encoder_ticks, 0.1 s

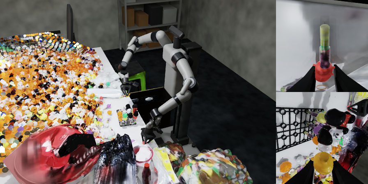R joints -51 49 -68 -107 -57 -31 -11, 396 10 158, 16 74 -65, -10 67 74, 25. L joints -34 72 -53 -90 -89 -39 -14, 401 402 20, 27 3 -96, -11 99 0, 26. Camera 868 1480 1242, -30 -77 -56, -93 36 0
1471,2611,1270,833,1401,1699,1918,25,1656,2870,1446,1029,1032,1602,1885,26

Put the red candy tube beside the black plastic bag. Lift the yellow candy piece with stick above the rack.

1470,2608,1272,832,1405,1702,1917,0,1659,2867,1447,1033,1031,1606,1886,0
